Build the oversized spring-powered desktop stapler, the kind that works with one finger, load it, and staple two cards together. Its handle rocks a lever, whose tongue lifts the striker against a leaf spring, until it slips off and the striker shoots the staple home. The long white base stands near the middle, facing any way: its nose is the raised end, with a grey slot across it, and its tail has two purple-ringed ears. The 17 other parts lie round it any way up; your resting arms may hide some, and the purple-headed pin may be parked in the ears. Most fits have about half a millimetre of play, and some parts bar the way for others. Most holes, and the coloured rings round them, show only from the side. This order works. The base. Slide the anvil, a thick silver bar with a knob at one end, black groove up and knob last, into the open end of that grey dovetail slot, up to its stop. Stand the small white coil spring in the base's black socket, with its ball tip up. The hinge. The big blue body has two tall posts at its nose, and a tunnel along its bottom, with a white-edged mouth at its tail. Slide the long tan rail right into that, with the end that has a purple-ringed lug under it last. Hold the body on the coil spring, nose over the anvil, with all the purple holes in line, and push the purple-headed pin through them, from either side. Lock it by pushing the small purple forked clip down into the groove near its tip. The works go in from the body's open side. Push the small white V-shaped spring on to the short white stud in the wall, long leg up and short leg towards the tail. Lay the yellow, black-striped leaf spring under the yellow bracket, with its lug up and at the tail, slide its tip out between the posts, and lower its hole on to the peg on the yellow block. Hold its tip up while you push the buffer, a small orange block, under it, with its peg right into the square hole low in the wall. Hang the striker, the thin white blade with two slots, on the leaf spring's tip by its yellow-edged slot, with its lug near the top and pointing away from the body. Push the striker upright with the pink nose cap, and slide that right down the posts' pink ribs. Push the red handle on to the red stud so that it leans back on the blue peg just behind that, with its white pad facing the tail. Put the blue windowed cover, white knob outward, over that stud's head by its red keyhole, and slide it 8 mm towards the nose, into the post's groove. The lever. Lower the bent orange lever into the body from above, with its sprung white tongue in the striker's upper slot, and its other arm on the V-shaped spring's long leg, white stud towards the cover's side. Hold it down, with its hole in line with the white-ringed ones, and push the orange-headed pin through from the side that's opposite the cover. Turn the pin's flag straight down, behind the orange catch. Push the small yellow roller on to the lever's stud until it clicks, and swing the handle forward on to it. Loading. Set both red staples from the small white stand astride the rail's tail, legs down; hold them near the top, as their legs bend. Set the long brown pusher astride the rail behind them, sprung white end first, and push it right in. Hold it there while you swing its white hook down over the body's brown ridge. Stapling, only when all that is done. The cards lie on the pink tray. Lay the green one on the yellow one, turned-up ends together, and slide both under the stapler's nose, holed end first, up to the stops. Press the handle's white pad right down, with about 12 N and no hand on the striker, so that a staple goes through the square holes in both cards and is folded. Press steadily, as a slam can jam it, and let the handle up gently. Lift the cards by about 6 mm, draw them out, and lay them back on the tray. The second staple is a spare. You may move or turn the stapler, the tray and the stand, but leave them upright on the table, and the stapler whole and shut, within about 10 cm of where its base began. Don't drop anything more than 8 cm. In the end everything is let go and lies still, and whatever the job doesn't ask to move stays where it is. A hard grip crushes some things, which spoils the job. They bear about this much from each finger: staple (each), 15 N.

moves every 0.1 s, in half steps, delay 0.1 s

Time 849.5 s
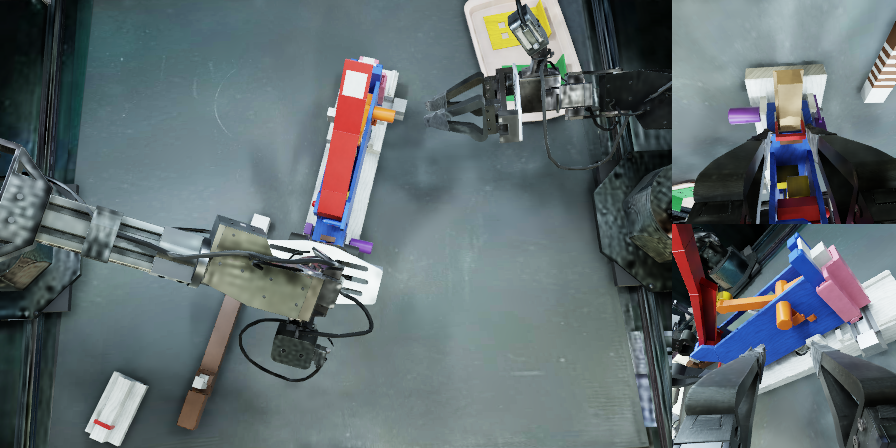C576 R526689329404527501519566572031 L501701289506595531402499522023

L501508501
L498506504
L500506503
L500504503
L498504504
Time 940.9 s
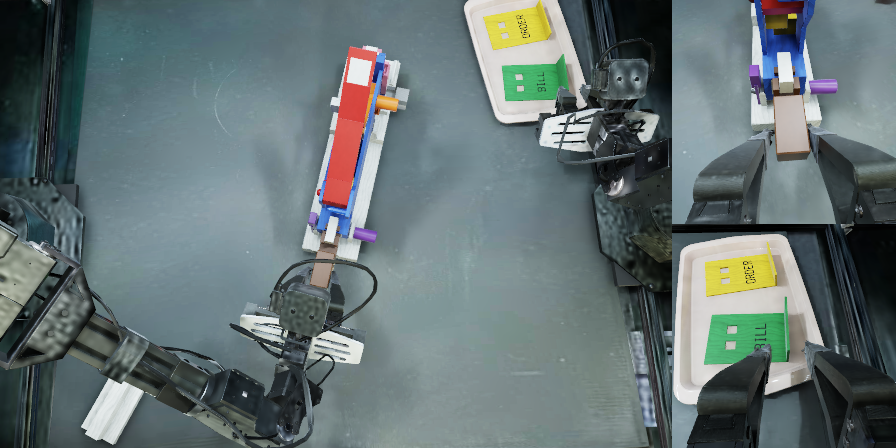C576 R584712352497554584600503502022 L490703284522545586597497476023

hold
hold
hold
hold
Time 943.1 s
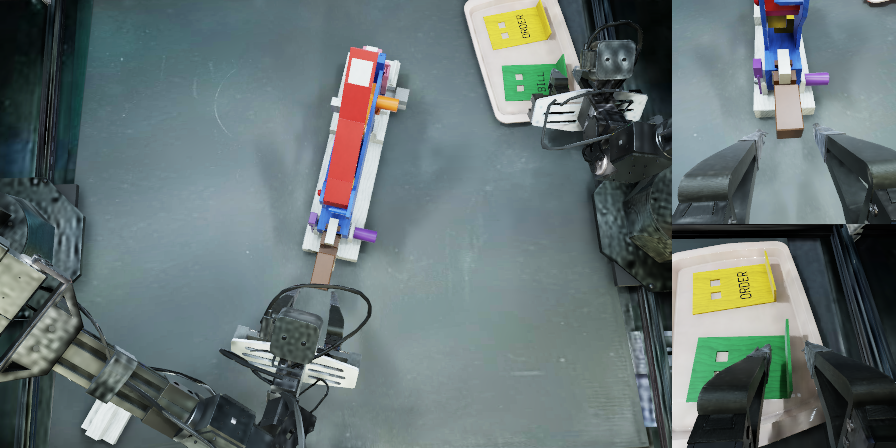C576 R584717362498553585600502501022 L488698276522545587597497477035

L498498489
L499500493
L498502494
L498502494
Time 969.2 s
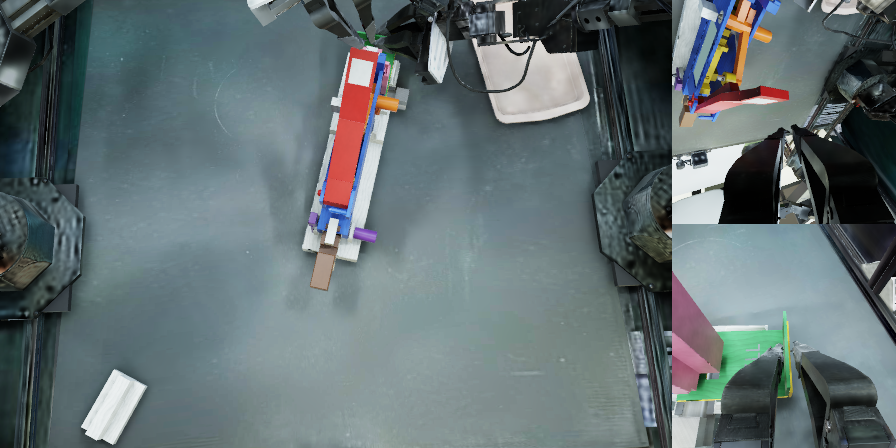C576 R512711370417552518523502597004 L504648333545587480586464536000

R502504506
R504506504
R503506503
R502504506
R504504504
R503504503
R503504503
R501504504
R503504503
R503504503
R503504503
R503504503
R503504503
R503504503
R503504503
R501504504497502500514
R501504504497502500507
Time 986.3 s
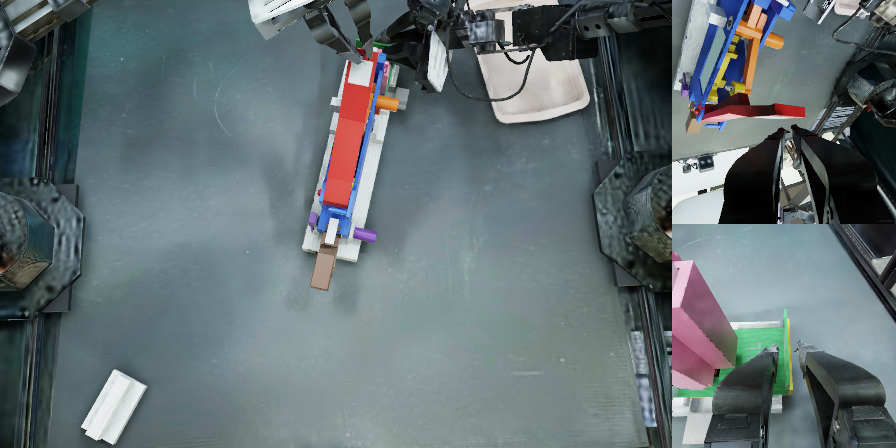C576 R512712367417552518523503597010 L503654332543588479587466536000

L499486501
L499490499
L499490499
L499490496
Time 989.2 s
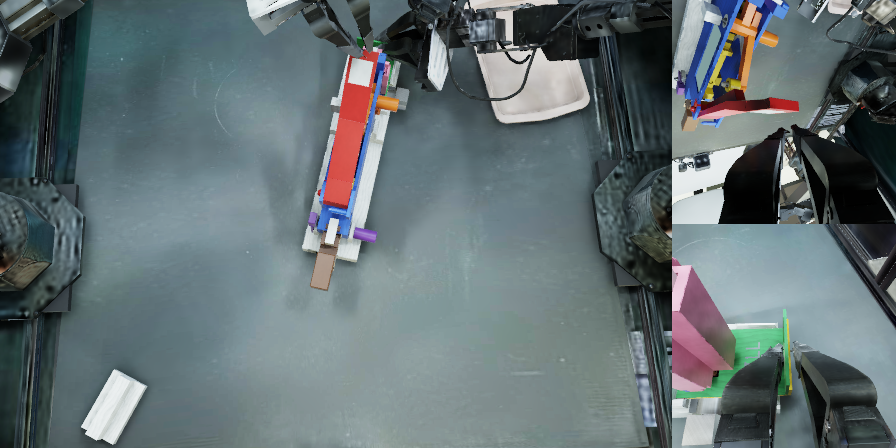C576 R512711367417552519524503597004 L503653333545587479586464536000

R500492500
R499496501
hold
hold
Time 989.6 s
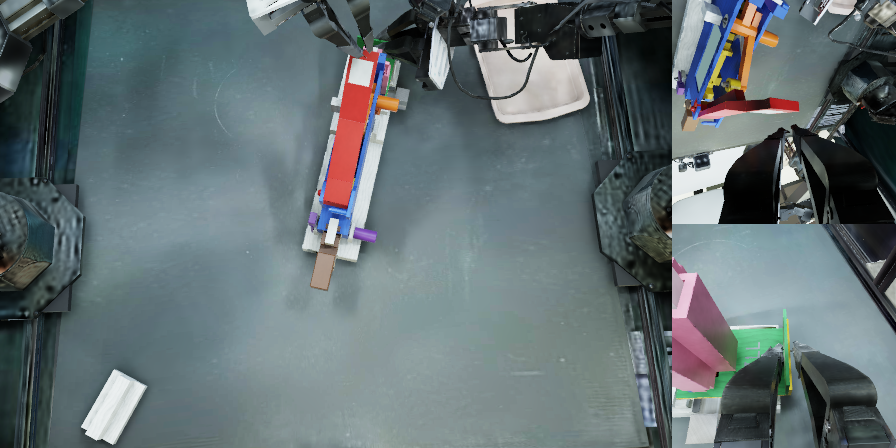C576 R513710367417552519524503597004 L503653333545587479586464536000

R498502504 L501476507
R500508506 L503452516
R501506513 L480450507510510499500
R502508517 L455468497517518501500
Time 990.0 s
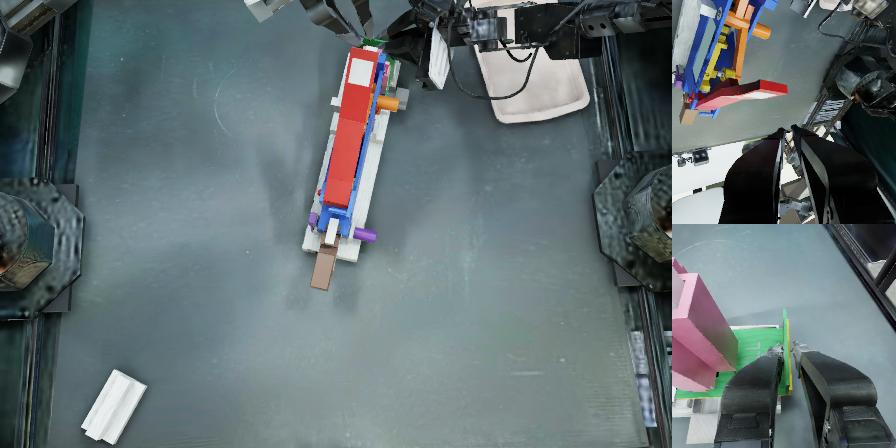C576 R512710367417552519523503597004 L502645333545587480586463534000

R502506520 L454478493518516500500
R504506529 L442488482517514501500
R507508534 L432508475517516501500
R506508537 L434514471514516501500
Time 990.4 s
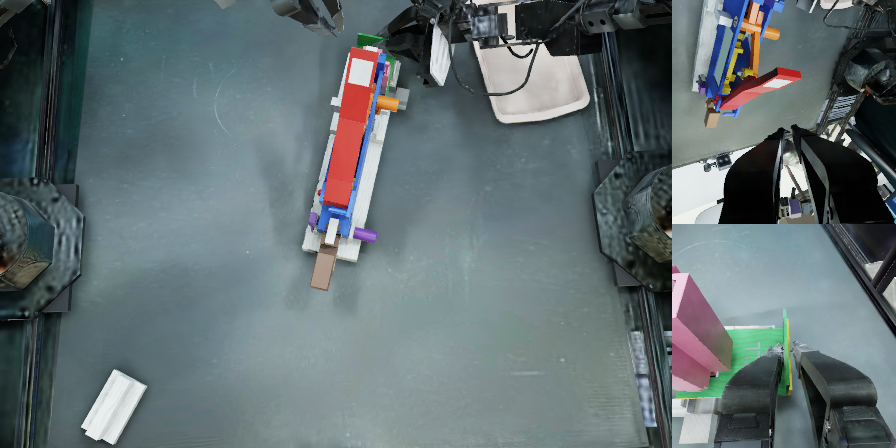C576 R513710369417552518523503597004 L492641332544588486589459521000

R506506537 L431518468514516501500
R505504536 L428524468515516502500
R506504540 L427528466515516502500
R504504531 L450526474510512502500
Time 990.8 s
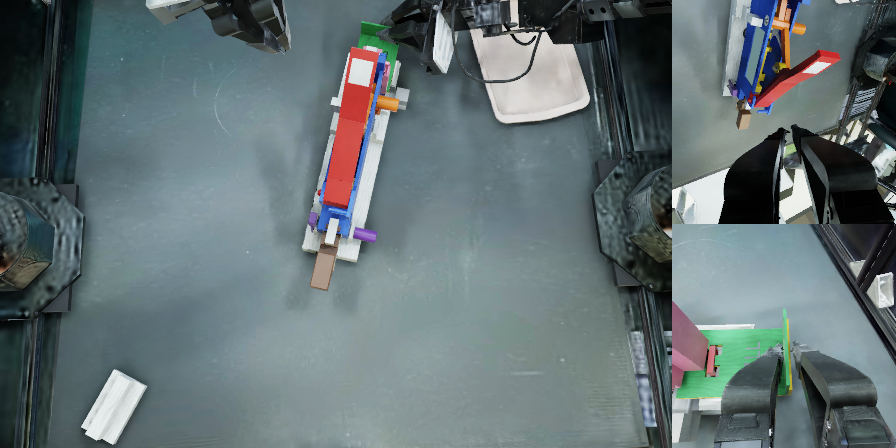C576 R514710374417552518523503597004 L479643328544589491589456509000

R504504531 L453528472510512502500
R504506534 L444536470511514503500
R506504540 L434536465514518504500
R505504533 L453532475510514505500
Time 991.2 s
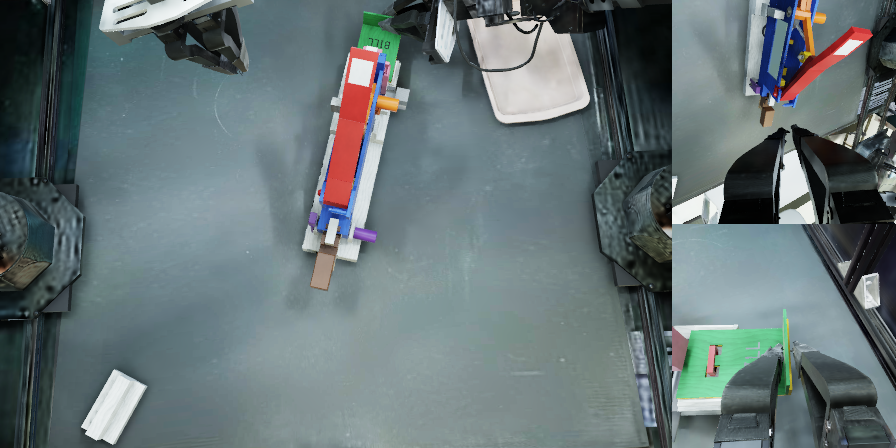C576 R515710378417553518523503597004 L468645323545589494589455499000

R505494536 L453536475510512505500
R506484540 L445540471510514505500
R507476547501502501497 L435542467512516505500
R505480539 L453536477508512506500
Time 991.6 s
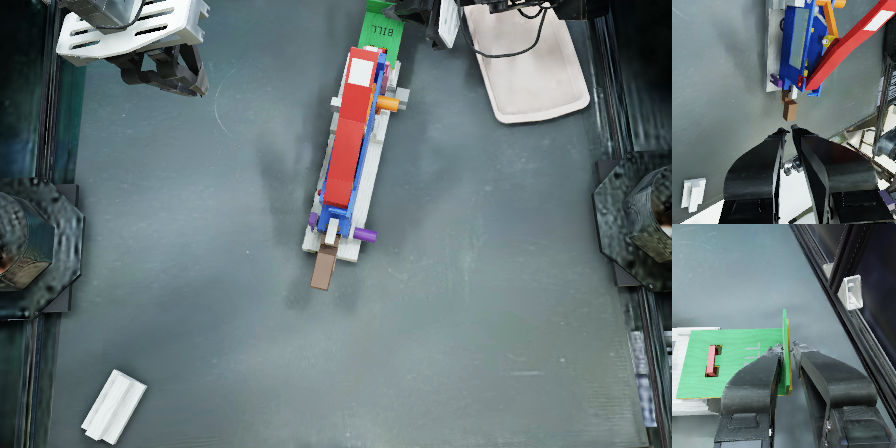C576 R517708383417553518524503597004 L458648319545589498589455490000

R516478534501512501497 L456538478510514505500
R528476529500522500497 L448544474511516506500
R541470531500528500497 L437546468514518506500
R533476525500522500497 L457540476508514506500
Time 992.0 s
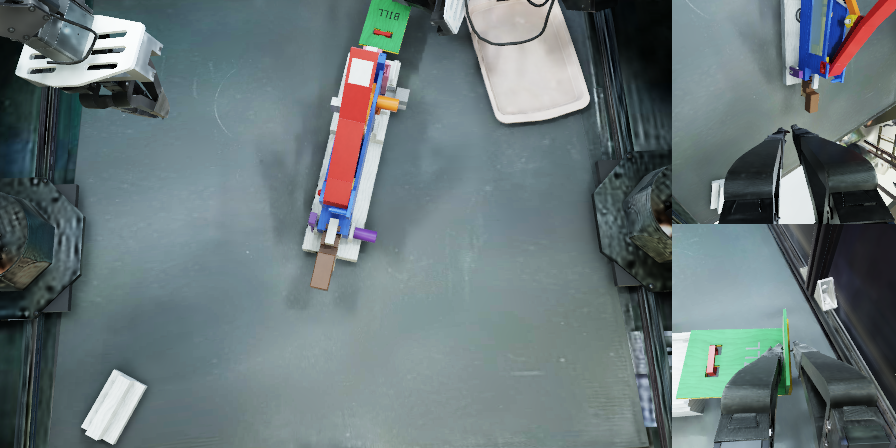C576 R520704387419553526532502595004 L447651315546589501587456480000

R540482515500522503497 L456542478508514506500
R551488509499526501497 L448548474511516506500
R560488508500530500497 L437552471515518508500
R545490508500524500497 L457542479509514508500
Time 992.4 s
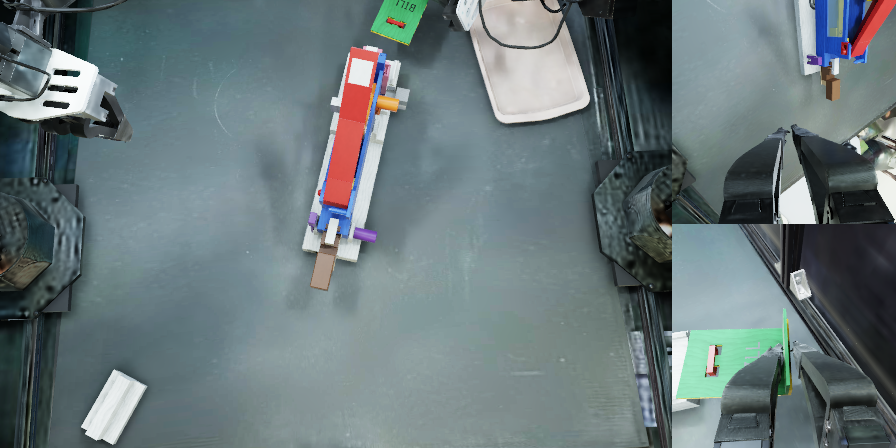C576 R528702388424553537545502589004 L437655310547588505585457469000

R547494504500522500497 L460546479511514509500
R552496499499526501497 L452552476514516509500
R562496498499530501497 L441558470516522509500
R547498501497522500497 L460548479511516509500
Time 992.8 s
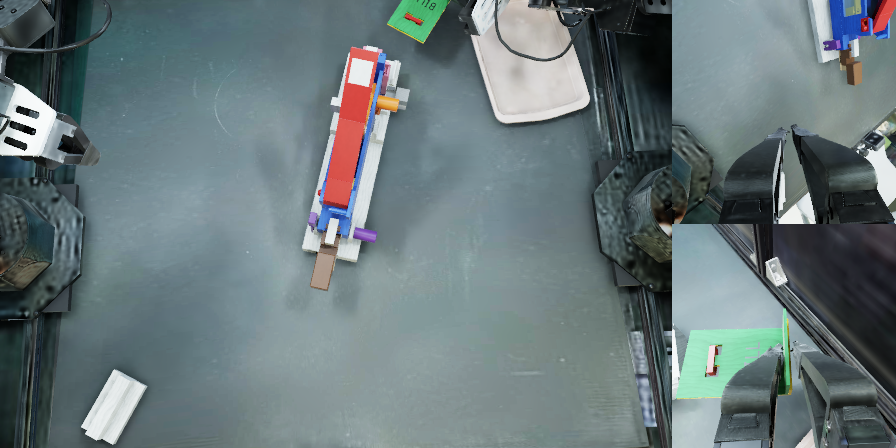C576 R536701388429553547557502582004 L428659306548587509581460458000

R554500497497524500497 L474552486512516511500
R566502490499530499497 L478562487513518512500
R579502489500536500497 L488550489512516511500
R580506485497536500497 L497534497506510510500
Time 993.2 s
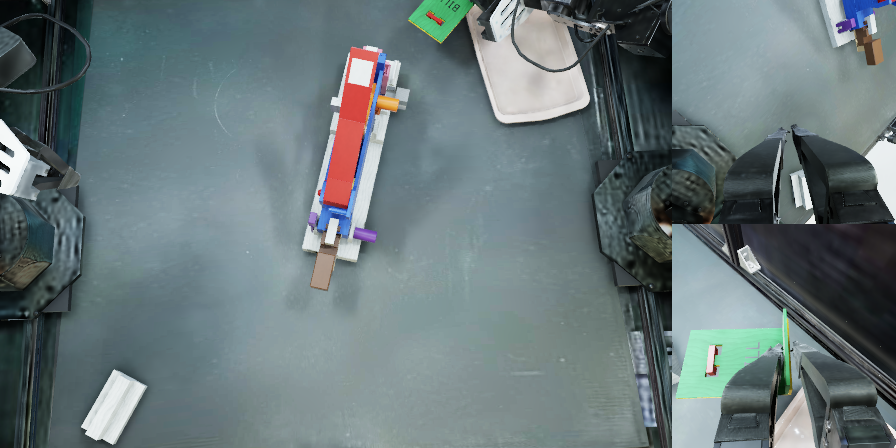C576 R547700386438553558569501572004 L423665304549587511577464447000

R576508486496536501497 L503524503502504511500
R572512484496534501497 L505522503499500511500
R571516480496532501497 L505520503499500511500
R568516480496532501497 L505522503499500511500
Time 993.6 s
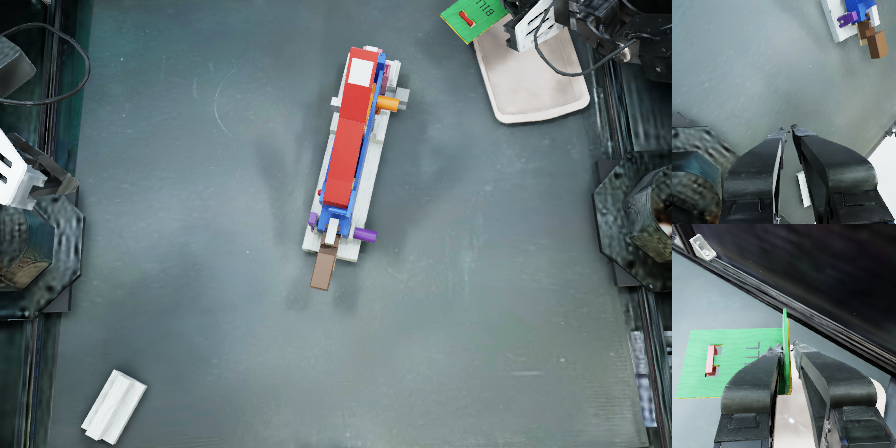C576 R560701384451553569582501557004 L423666304548587511577465446000

R565518480497534500497 L504516502500500508500
R569522478497534500497 L501510501
R571530477497538500497 L501506501
R569536481497538500497
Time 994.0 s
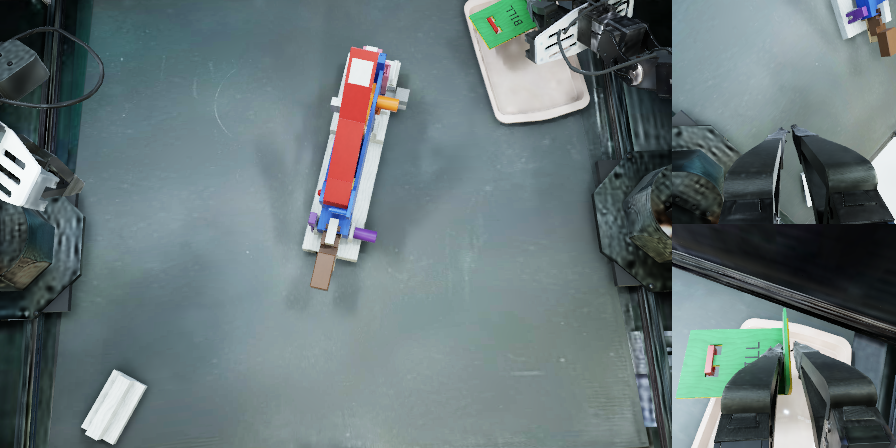C576 R572703380466553578592502539004 L423668304545589511578467446000

R550532484497528500497
R535538491499522499497
R525548492497518497497
R517550493498516494497
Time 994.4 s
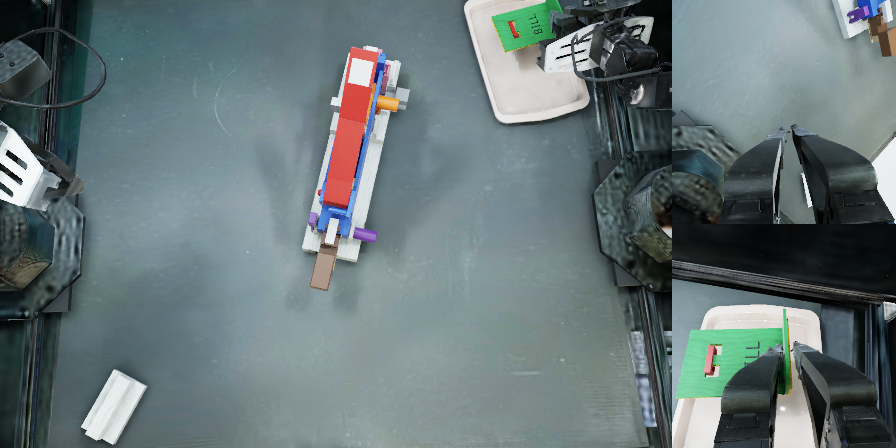C576 R579707379478553582597503524004 L423668304545589511578467446000

R516544494499512496497
R512532495499508496497
R507528496
R502530496
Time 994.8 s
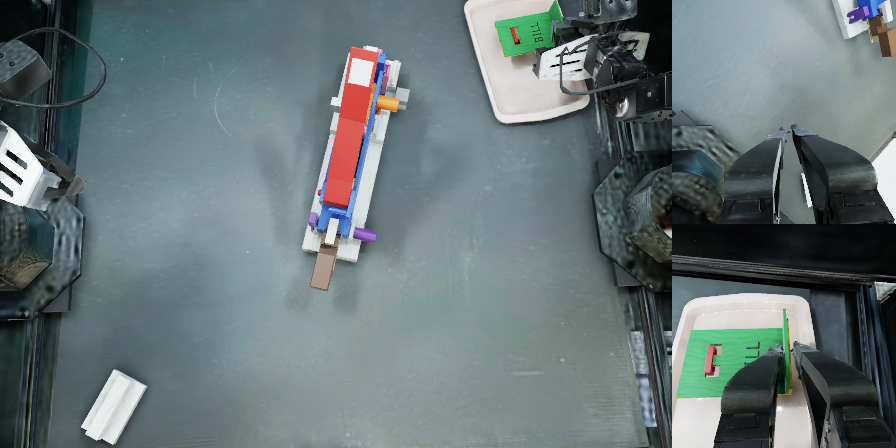C576 R581712378484552584598503517004 L423668304545589511578467446000

R499532496
R499530496
R499530496
R500530494496498496497
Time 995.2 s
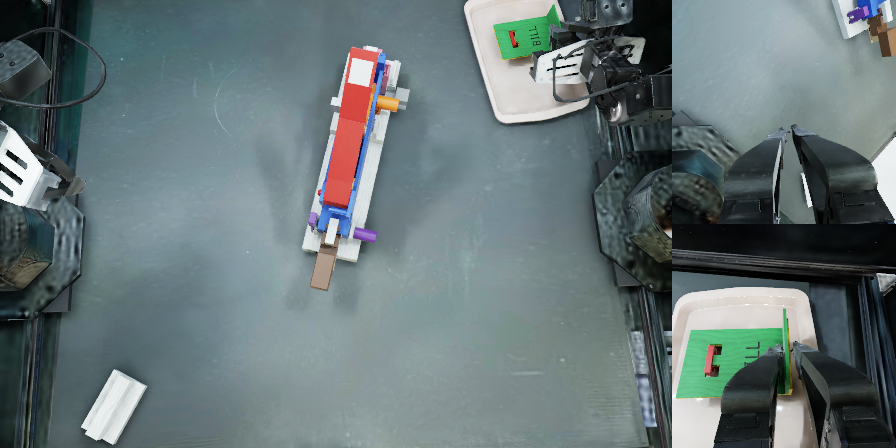C576 R581715378484552584599503517004 L423668304545589511578467446000

R500524494
R500516497
R499512496
R499510496
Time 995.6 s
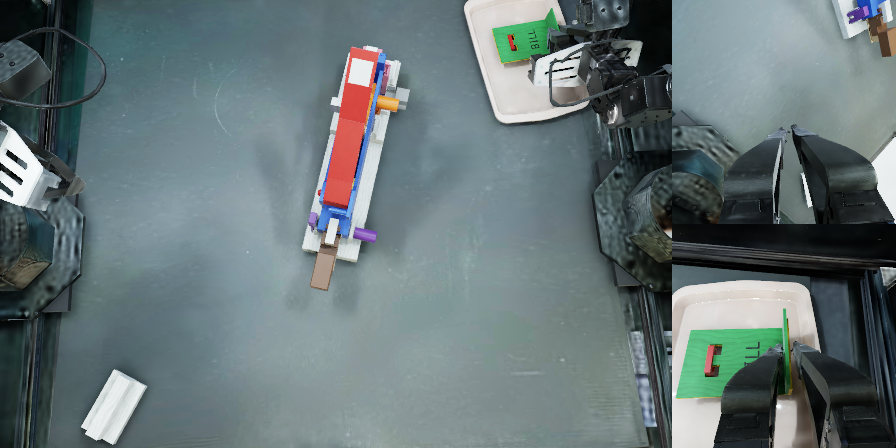C576 R581716378485553583599502517004 L423668304545589511578467446000

R499512496
R499512496
R499510496
R499504499
hold
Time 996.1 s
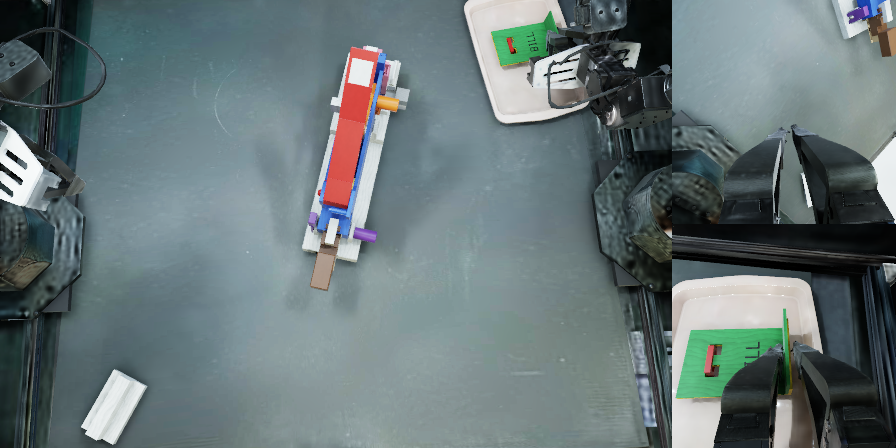C576 R581718378485554583599502517004 L423668304545589511578467446000

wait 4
R500504500
R503512500
R501508501
R503506500
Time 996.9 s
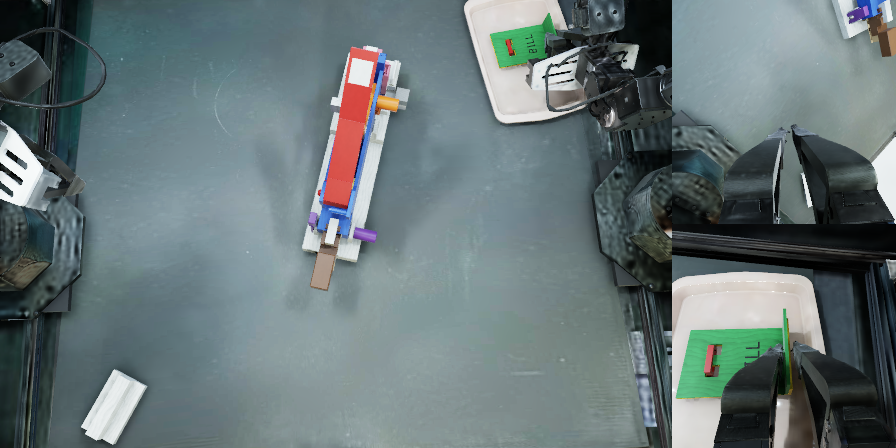C576 R581719378484554583598502518004 L423668304545589511578467446000

hold
hold
R504502499
hold
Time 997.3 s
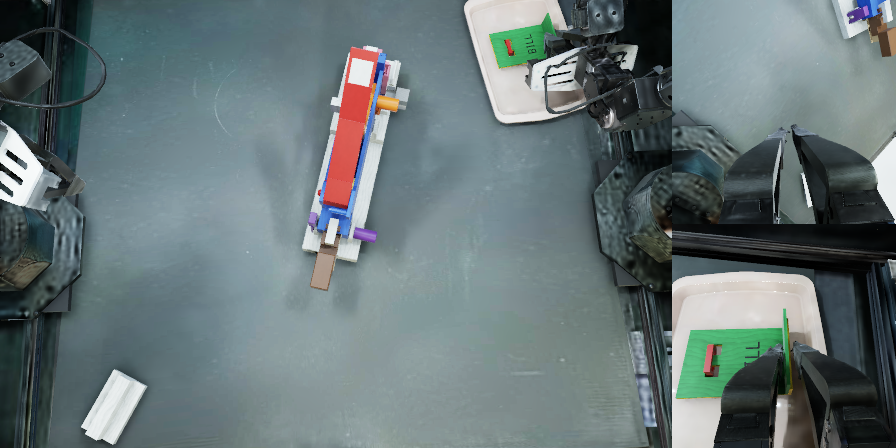C576 R581719378484554583598502518004 L423668304545589511578467446000

R504502499
R504502499
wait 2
R500500500500500500517
R500500500500500500517
R500498500501498499513
hold
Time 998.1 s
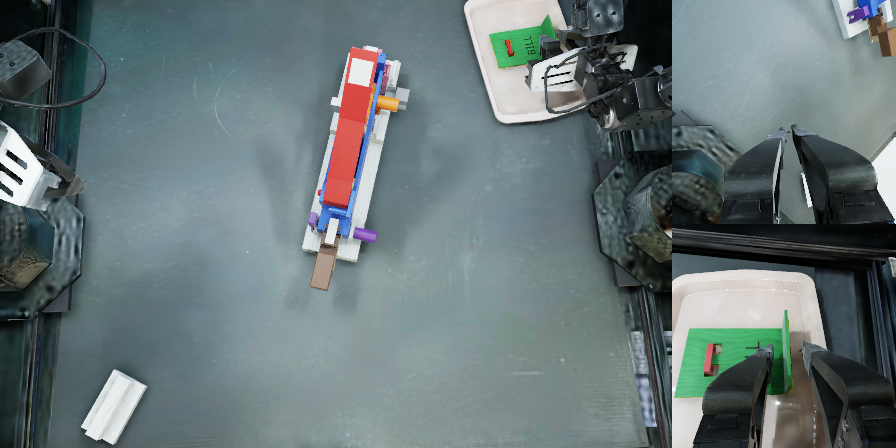C576 R581719377484554582598502518019 L423668304545589511578467446000

R504488486
R506478473
R505468463
R502464460
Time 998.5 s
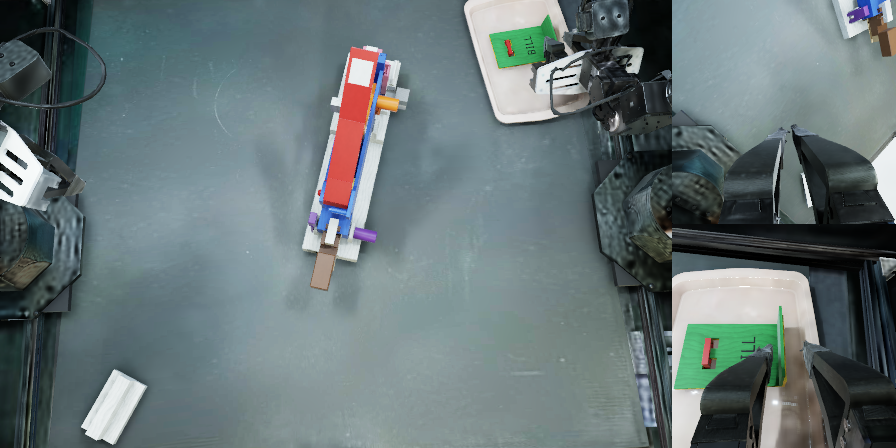C576 R583717374485554583598500518020 L423668304545589511578467446000

R502466463
R502470466
R500482479
R498492489
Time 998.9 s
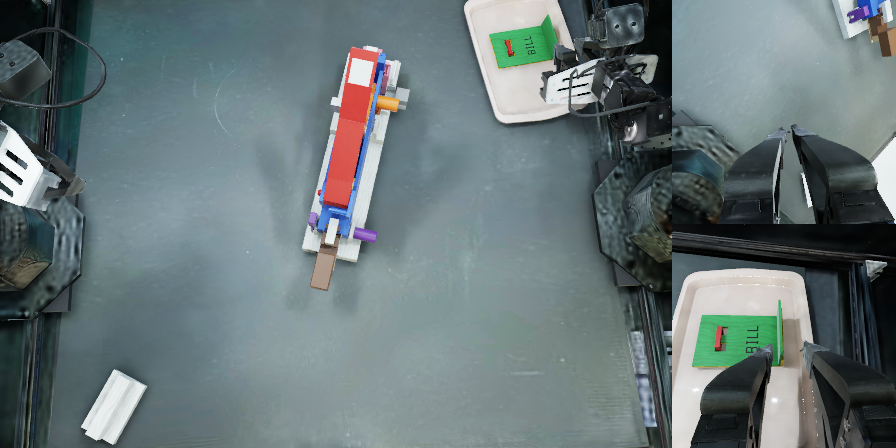C576 R583711369484554583598501518020 L423668304545589511578467446000

R499498496
R497500497
R495500497
R493500498
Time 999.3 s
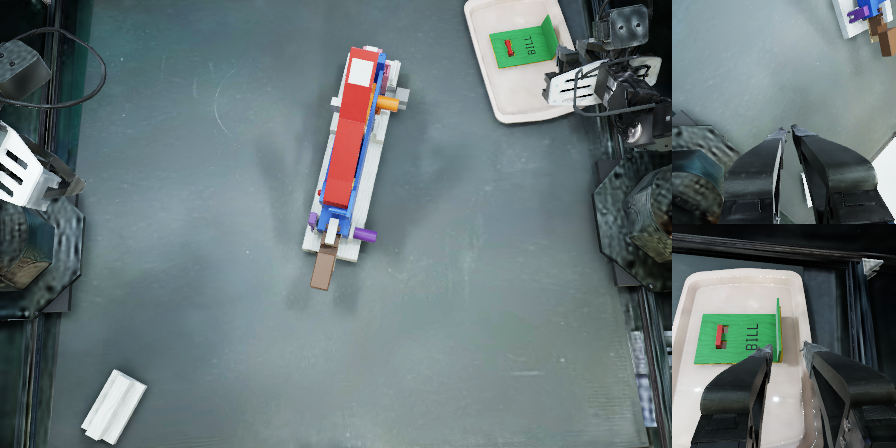C576 R584711368485554583598501517020 L423668304545589511578467446000

R494500500
hold
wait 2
R476478497504494510500
R449456494509486522500
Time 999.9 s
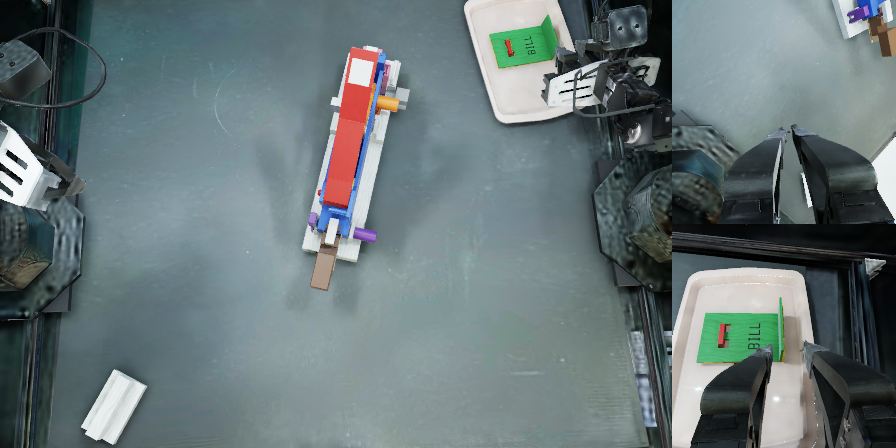C576 R583710368483553583598502519020 L423668304545589511578467446000

R423438486508478530500
R409434479505474533500
R399430474502470536500
R398430467500468533500
